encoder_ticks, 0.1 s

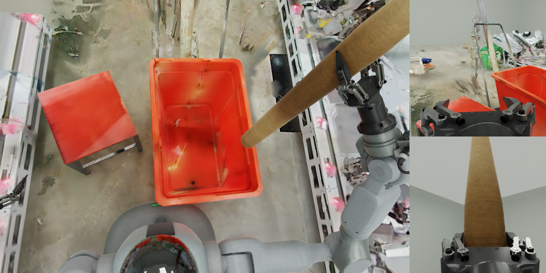R joints -71 -5 95 91 112 -29 -20, 445 -364 1172, 72 55 43, 61 -79 0, 68. L joints 123 -55 -122 -120 -65 34 57, 301 454 693, 89 -38 -26, -39 -92 1, 97. Camera 153 1 1533, 29 -17 -94, -5 -98 17
1238,1987,3125,3085,3317,1716,1821,68,3453,1427,657,685,1305,2439,2700,97

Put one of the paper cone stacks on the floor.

1242,1996,3130,3059,3284,1703,1817,27,3453,1427,657,685,1305,2439,2700,97
